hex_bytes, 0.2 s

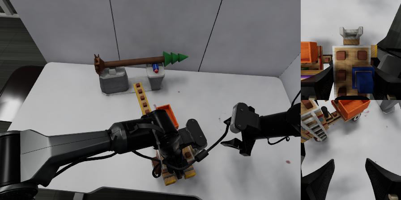R 240 539 252, -46 85 26, 33 -11 94, 65. L 73 558 187, 23 97 7, 30 0 -96, 63. Camera 697, 0 82 57, 100 0 0

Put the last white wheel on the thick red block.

8008008008008008005887E87F483A800800800C8A
